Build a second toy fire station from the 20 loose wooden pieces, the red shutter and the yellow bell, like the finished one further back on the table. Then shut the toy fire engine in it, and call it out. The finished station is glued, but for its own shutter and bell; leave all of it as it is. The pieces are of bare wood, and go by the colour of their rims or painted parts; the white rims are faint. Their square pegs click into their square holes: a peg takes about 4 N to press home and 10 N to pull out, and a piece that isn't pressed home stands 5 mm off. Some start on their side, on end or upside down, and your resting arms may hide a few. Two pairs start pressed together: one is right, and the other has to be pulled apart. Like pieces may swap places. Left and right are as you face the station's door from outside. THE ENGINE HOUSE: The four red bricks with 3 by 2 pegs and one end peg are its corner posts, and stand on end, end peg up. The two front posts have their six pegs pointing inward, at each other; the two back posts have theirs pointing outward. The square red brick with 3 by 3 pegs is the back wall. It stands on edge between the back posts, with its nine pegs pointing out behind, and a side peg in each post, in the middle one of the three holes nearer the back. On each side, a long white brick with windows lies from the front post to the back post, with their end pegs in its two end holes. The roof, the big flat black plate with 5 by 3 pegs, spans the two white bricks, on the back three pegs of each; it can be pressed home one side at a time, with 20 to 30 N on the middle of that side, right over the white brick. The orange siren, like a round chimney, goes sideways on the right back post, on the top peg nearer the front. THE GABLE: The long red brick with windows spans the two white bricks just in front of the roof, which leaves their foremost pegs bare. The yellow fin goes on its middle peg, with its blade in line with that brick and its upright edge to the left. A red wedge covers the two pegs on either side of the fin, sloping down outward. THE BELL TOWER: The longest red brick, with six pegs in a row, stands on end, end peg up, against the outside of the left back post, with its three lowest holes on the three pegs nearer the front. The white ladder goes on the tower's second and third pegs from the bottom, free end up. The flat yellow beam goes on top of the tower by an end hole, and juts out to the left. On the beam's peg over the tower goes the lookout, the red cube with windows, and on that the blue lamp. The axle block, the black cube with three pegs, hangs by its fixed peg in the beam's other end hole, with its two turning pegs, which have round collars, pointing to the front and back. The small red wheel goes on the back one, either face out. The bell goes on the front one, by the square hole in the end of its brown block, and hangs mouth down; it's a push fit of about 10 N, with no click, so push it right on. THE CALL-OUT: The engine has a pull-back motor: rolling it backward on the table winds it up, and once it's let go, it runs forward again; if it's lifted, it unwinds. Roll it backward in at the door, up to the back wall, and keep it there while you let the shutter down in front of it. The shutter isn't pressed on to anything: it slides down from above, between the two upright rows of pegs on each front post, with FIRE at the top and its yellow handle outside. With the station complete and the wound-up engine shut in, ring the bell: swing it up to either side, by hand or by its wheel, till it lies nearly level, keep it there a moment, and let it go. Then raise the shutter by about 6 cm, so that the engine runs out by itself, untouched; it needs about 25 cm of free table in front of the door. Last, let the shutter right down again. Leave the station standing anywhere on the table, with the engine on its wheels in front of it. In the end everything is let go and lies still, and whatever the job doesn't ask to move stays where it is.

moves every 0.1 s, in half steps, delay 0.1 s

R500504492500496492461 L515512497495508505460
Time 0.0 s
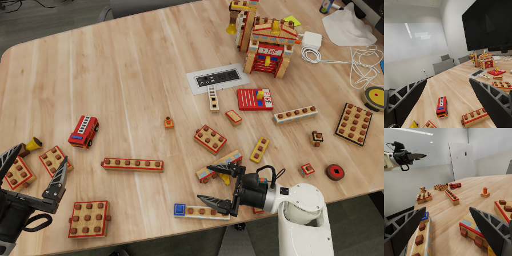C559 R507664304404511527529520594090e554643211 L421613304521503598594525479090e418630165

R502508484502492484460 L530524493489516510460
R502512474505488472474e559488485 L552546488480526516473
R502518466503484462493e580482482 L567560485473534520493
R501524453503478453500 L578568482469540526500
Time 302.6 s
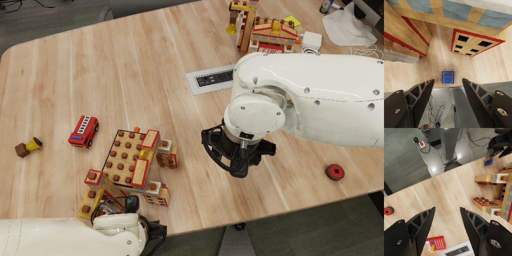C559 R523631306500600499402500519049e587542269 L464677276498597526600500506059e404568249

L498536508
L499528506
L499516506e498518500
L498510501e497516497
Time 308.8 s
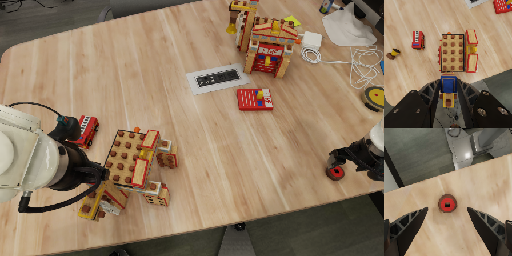C559 R615671319499600500400499508080e608563253 L444622295504596527598501482031e392541222

L500504500
L500506500
L500508500
L500508498
L500508498e506490499
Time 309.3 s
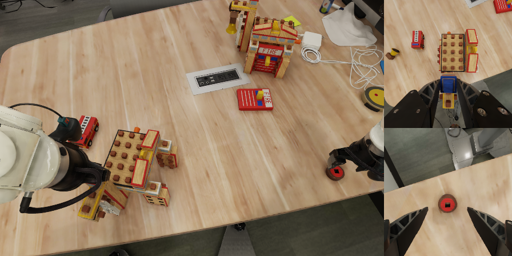C559 R615671319499600500400499508080e608563253 L444623295504596527598501482031e393541222

L500508498e508488500
L499508498
L499508498
L499508496
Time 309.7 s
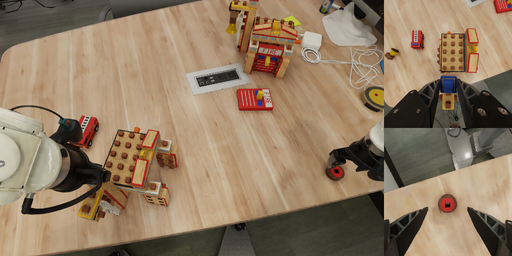C559 R615671319499600500400499508080e608563253 L444624295504596527598501482031e393540222

L500506498
L500506498
L501506496
L501506496
L500502498
L500500500
hold
Le506490501
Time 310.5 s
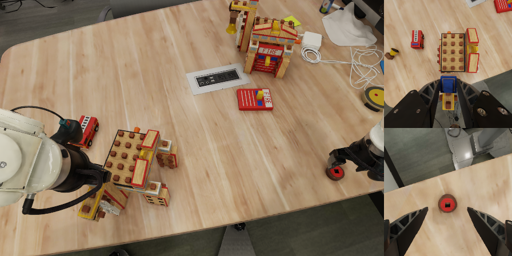C559 R615671319499600500400499508080e608563253 L444624295504596527598501482031e393540222

Le506490499
hold
hold
hold
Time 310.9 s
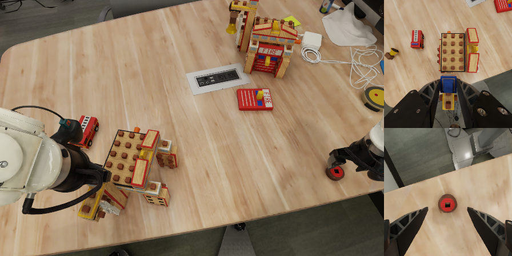C559 R615671319499600500400499508080e608563253 L444624295504596527598501482031e394539222

L500500500498500500519
L500500500498500500519
L500500502500500500516
hold
hold
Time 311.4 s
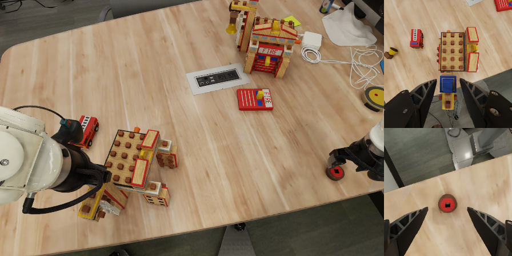C559 R615671319499600500400499508080e608563253 L444625295504597526598501482048e394538222

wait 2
L499486498
L498474493
L495454488
Re483474519 L493442486500502502500
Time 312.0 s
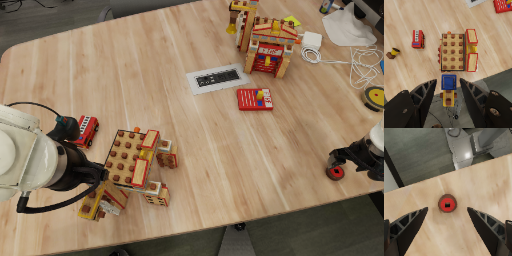C559 R615671319499600500400499508080e608562254 L444621294504597526598501482048e394537221

Re480468524 L461452507501520513500
R504496499 L431466529501534521500
L407486544498542526500e555430493
L393496553496546532500e569418504
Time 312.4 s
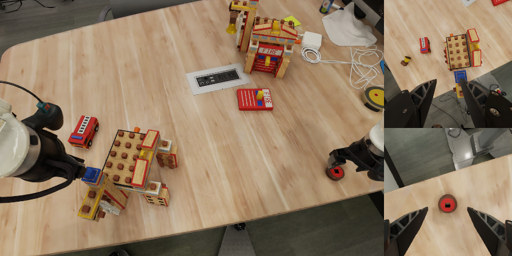C559 R615671319500600500400500508080e606559256 L435613297499597526593510466048e395534217

Re476470525 L365498556494556544540e558442514
Re473468528 L342498561490564549540e548462522
R507498498 L328500564489570553527e546470530
L318500564486576558508e545478535
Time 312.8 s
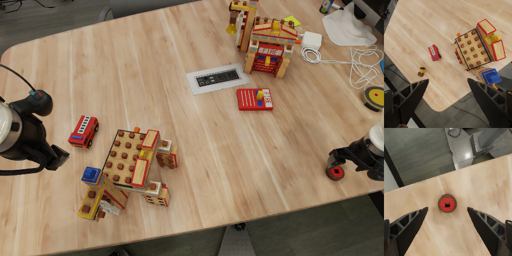C559 R615671319500600499400500508080e603556259 L421612308491595530578526442085e402526219

L313502560486578560500e536490539
Re476478523 L323506554484574558500e521504540
Re474476525 L361540541487564553500
R505500495 L413572531493550539500
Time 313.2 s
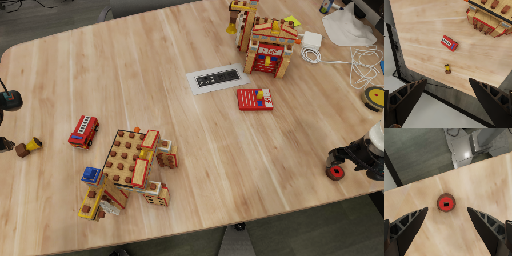C559 R614671319499600500400499508080e602555260 L391613321473590535528542414089e407526226

R500500498 L448604520492550533500
L453614517495550532500
Re479486518 L457622515493550531500e482560541
Re479484520 L458624513492550533500e483570545
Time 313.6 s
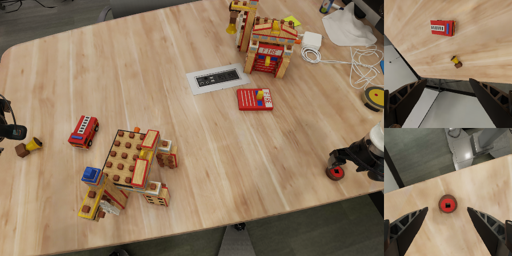C559 R615671319499600500400499508080e600554262 L378631327465582545482541411089e406533234

R503500497 L457622515495550532500
L456622514495550532500
L458612513495546530500
L460602511495542530500
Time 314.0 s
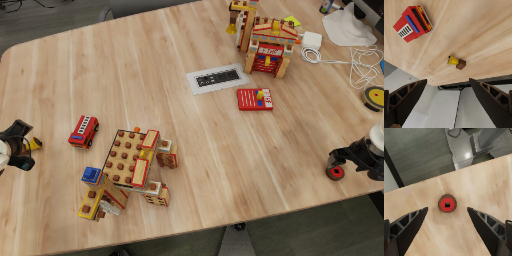C559 R615671319500600500400500508080e598552264 L370654332465575557441529425089e404548243

Re482490516 L467582511496534524500
Re482490516 L473568508496528518500e496570516
R504500499 L482544506497518514500
L487532503500510508500
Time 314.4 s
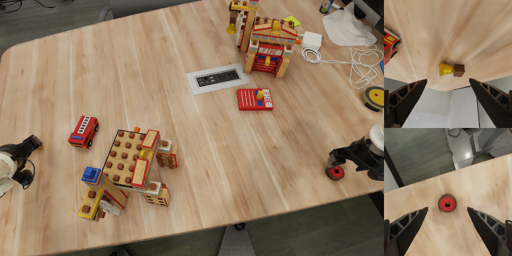C559 R615671319500600500400500508080e596551265 L364670334468571563421516441089e405562249

L495514505501506504500
L499508498
hold
hold
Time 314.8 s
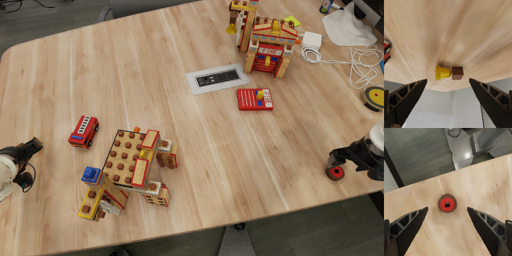C559 R615671319499600500400499508080e596551265 L362672335468570564419514444089e405566249

hold
hold
R498520500500498500500 L491516510
R498542500500496500500 L482530523
R497550497 L481534528
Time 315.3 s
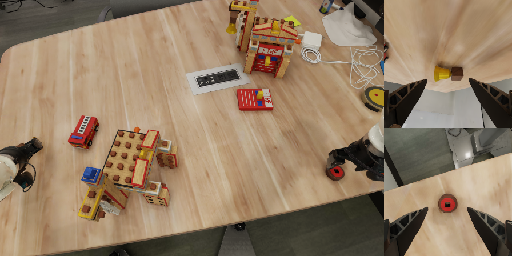C559 R615674319500600500400500507080e596553266 L361674336468570564418514444089e405569250

R499548496 L485530529
R499538498498498500500 L488524524
R499530498 L491518519
R498516501 L495510511
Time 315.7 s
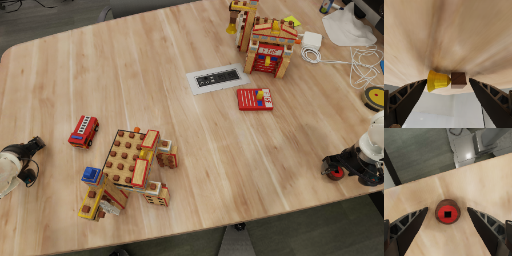C559 R615682319500600499400500506080e595559269 L358680341468570564418513444089e407579251

R498510501 L498506508
R497504503502500500460 L501504504500498500460
R498500501500500500460 L501502502500498500460
R498500500500500502460 L501500502500500498460
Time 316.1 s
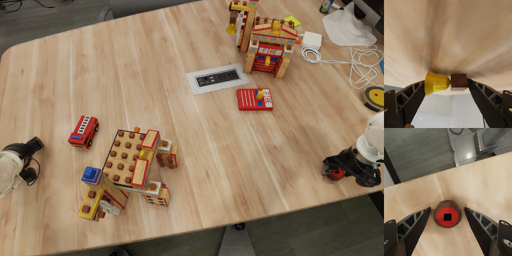C559 R615684319500600499400500505059e594561270 L357681342467570563419513443072e408582251

R500500502500500500460 L500500500500500498460
R500500500500500500460 L500500500500498500460
R498500500500500500460 L498500500500498500460
R498486500 L502486500
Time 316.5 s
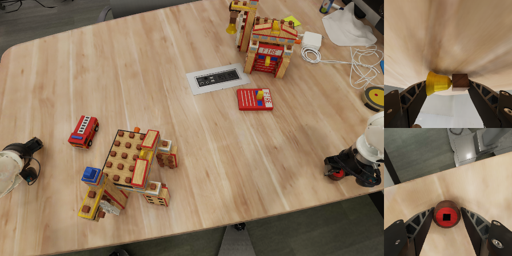C559 R615684319500600499400500505052e594560270 L357681342467570563419513443069e408582251

R500472500 L502474500
R502448500 L496444501
R502430500 L494428499
R501452504 L496450501
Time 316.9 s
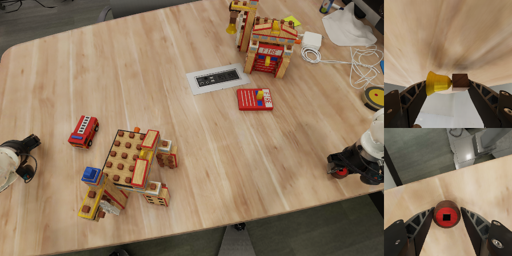C559 R614677319500600499400500505052e595556268 L358674342467570563419514443069e407576251

R501484502 L496484499
R501500496 L497504495
L497500497
L497500497
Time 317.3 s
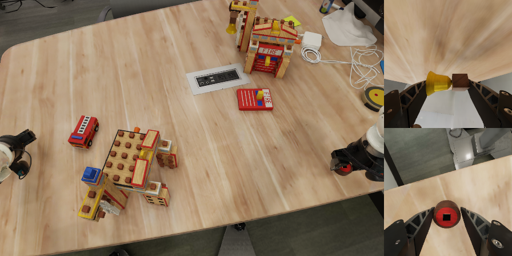C559 R614673319500600499400500505052e596552266 L358670343467570563419514443069e406570251

L497500497
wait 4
L513482497499496496490
L526466496500492490490
L546436497500488482490
L562422492499484477490
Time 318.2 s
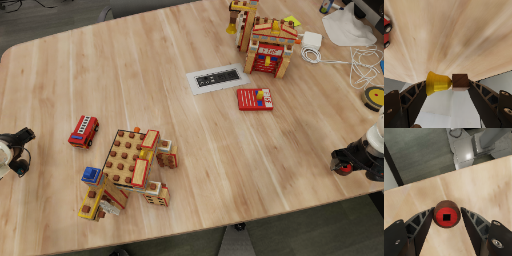C559 R614673319500600499400500505052e595552266 L361665341468572561422517439069e406564249

L577400496500480473490
L587394490497478468490
L588388492499480469490e488418446
L586388492499480469490e487432443
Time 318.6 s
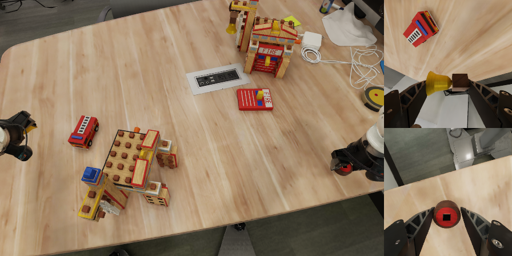C559 R614673319500600499400500505052e595552266 L375646338473579555437529427069e406546243

L591390491500478467490
L588386494501478469490
L586386492501480469490
L586386494499480471490
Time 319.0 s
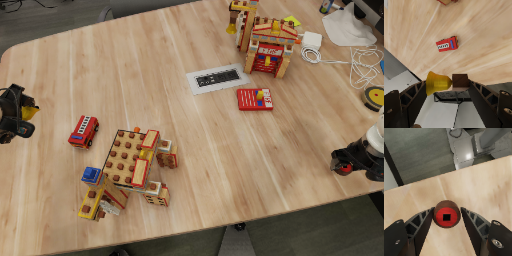C559 R614673319500600499400500505052e595552266 L392624335483585549459539418069e405534233

L601412491499478471490
L618436489501478469490e496488481
L632472480499478469490e492502490
L640488480500478467490
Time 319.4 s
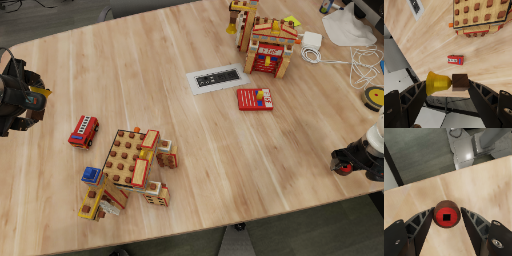C559 R614673319500600499400500505052e595552266 L413609332493588546484545412069e406528228

L643500479497482470490
L641502478497482470490
L641502478497480470490e499520522
L639502476497480470490e495528530
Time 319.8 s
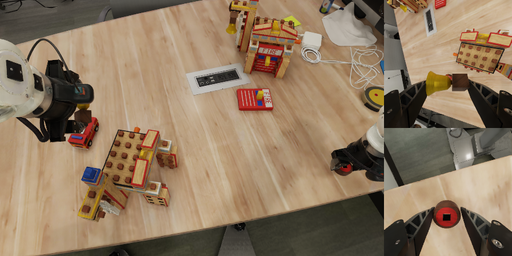C559 R614673319500600499400500505052e595552266 L441608328505589545509545411069e407529230

L641510476495480468490
L637520477497480468490
L618560479497480468490
L600594479495480468490
